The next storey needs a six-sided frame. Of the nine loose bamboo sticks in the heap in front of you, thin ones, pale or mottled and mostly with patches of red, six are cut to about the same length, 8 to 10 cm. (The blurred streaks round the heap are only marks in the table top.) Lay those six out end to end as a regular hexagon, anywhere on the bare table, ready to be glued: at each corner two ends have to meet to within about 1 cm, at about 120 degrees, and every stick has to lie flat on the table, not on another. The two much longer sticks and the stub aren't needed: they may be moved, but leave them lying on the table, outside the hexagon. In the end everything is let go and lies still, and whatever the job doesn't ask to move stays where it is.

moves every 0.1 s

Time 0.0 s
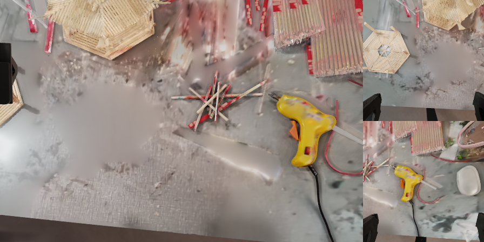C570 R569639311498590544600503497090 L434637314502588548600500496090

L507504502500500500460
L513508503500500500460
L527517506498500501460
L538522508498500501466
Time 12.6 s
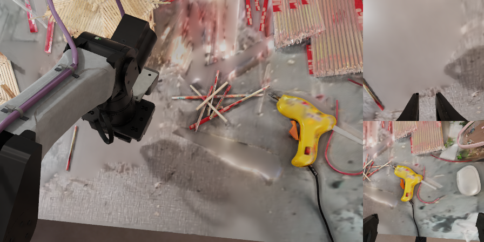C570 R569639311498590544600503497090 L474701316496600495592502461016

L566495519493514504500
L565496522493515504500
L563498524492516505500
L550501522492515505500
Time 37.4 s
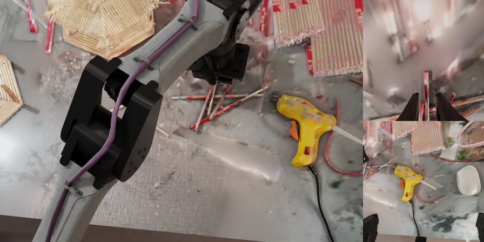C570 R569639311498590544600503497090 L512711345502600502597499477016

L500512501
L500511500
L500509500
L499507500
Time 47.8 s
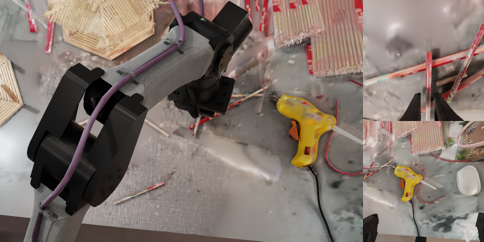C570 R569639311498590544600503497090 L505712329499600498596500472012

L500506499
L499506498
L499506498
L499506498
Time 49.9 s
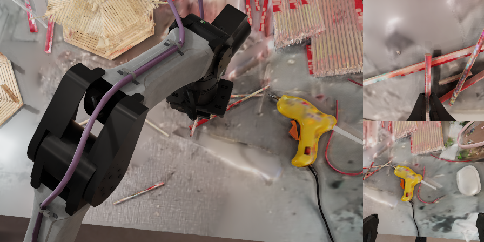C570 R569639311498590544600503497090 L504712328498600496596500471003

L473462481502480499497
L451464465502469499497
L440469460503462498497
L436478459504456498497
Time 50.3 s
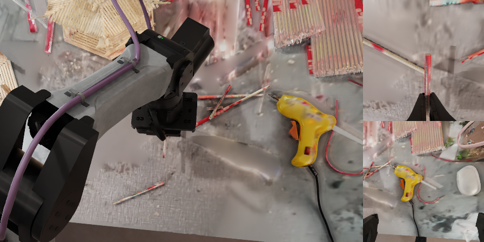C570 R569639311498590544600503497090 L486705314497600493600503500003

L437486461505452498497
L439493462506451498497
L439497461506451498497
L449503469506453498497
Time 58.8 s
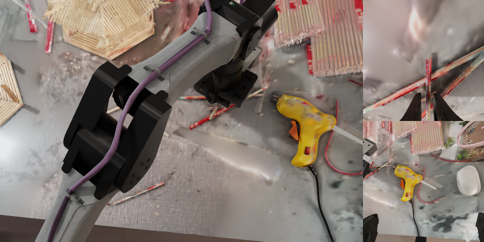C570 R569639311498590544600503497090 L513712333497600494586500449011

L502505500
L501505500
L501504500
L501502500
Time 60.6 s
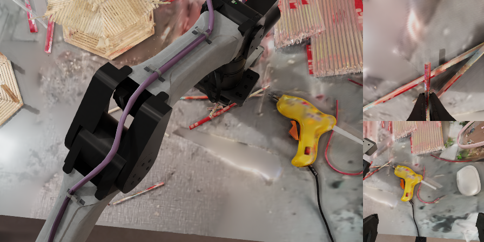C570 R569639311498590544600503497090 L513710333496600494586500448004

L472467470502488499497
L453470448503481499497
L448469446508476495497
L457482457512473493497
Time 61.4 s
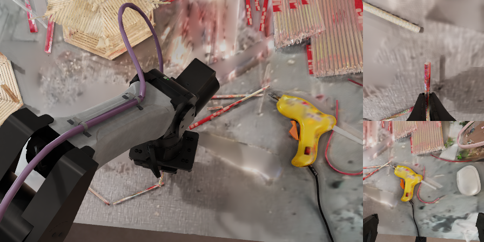C570 R569639311498590544600503497090 L489710303495600492598503481004

L507496516508490494497
L504494512506493496497
L501494508504495497497
L500494506504496497497
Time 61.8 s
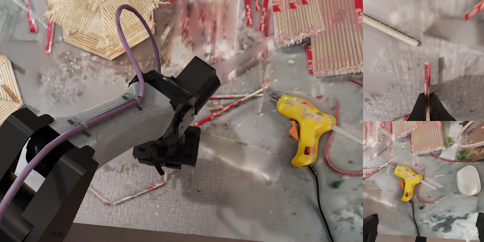C570 R569639311498590544600503497090 L490710305498600495599502486004

L499494506503497498497
L500493505503498498497
L501492505503499498497
L502493504502500498497
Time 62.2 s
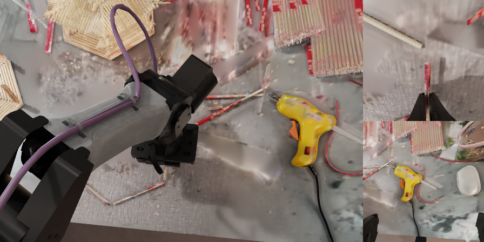C570 R569639311498590544600503497090 L490709306499600497599500489004

L501496502
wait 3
L500505500
L499510501
L499514501
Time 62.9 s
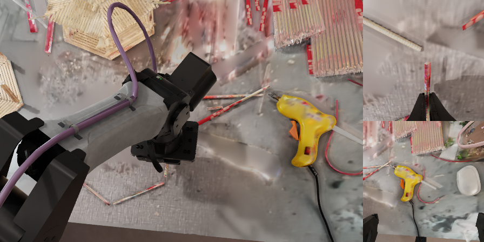C570 R569639311498590544600503497090 L490709307501600499599499489004

L499518499
L498518497
L498517496498502502497
L498514496498502502497
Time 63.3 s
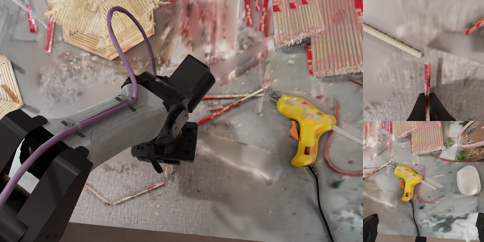C570 R569639311498590544600503497090 L490711308501600500599499489004

L498512496498502502497
L498511496498501502497
L497511495497501502497
L497511495497501502497
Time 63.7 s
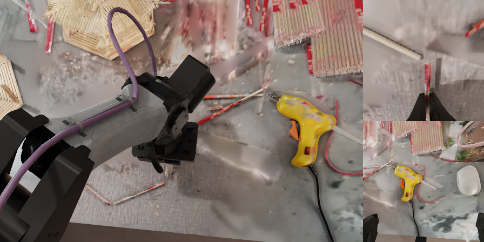C570 R569639311498590544600503497090 L490712308501600500599499489004

L498509495497501502497
L499505497499501501514
L500502499500501500513
L500500500500501500510
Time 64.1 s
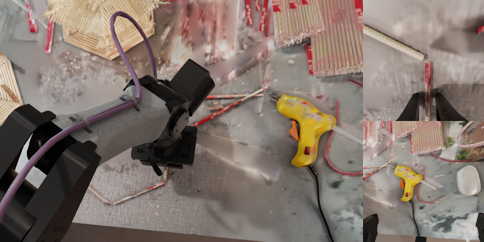C570 R569639311498590544600503497090 L490714307500600498599500488016

hold
hold
hold
L501494500503500500500
L501488501505500500500
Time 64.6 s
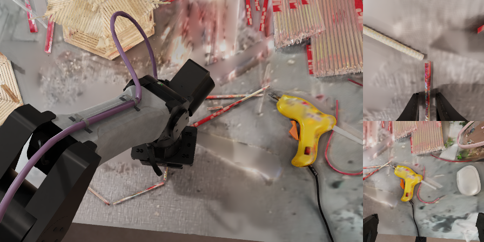C570 R569639311498590544600503497090 L490714306500600498599500488016

L500481501507499500500
L500474502509499500500
L493460504512499500500
L484450504514499500500
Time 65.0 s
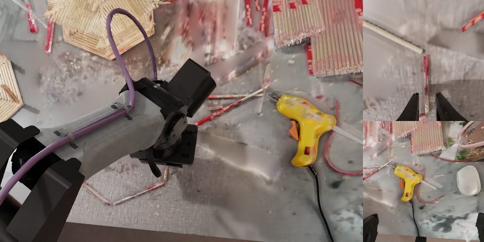C570 R569639311498590544600503497090 L490707307500600507599501487016

L460447503513498501500
L441448502512499502500
L424459503509499504500
L418468502506501504500
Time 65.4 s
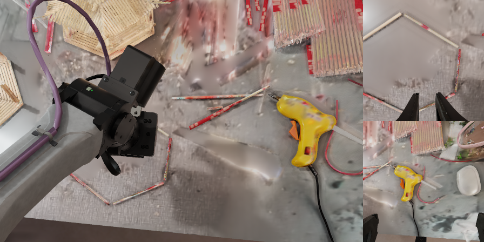C570 R569639311498590544600503497090 L472692310501598520600501492016

L419478500504503504500
L420483499502506503500
L434488498501508502500
L448492499500509500500
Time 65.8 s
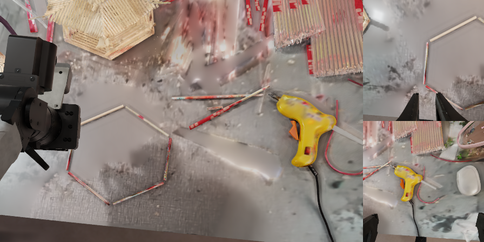C570 R569639311498590544600503497090 L444687311495597522600506497016

L470497499500510499500
L484499500501509498500
L496498501502508498500
L500498501502505498500
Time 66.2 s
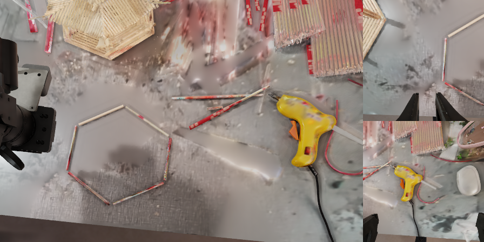C570 R569639311498590544600503497090 L437688310496598521599506490016

L503498501502503498500
L502497501
L502497501
L502497501
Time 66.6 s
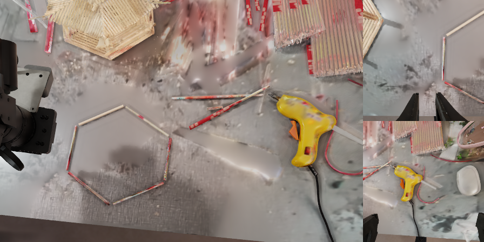C570 R569639311498590544600503497090 L438688310498598521599505488016

L502497501
L501497501
L500497502
L500498502
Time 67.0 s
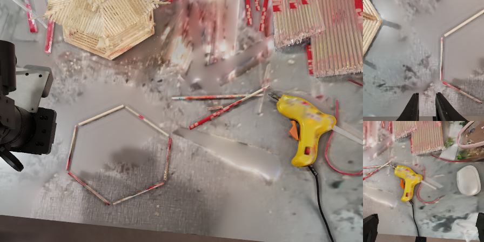C570 R569639311498590544600503497090 L438687310499597522599504488016

hold
hold
hold
hold
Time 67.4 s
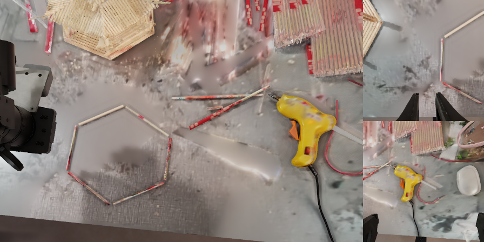C570 R569639311498590544600503497090 L438687310499597523599504488016

hold
hold
hold
hold
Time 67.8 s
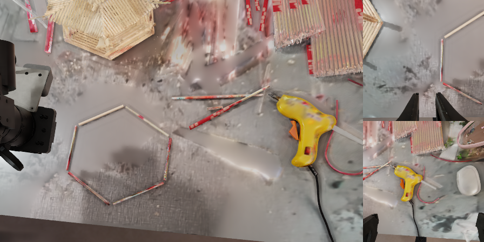C570 R569639311498590544600503497090 L438687310499597523599504488016

hold
hold
hold
hold
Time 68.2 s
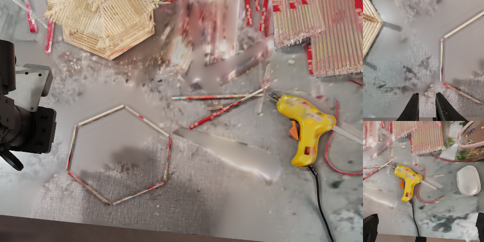C570 R569639311498590544600503497090 L438687310499597523599504488016

hold
hold
hold
hold
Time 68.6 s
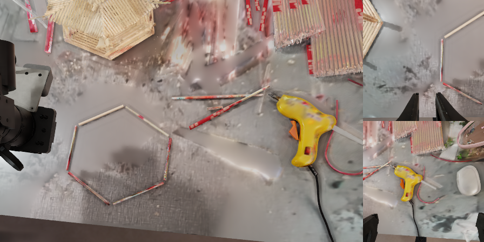C570 R569639311498590544600503497090 L438687310499597523599504488016

done
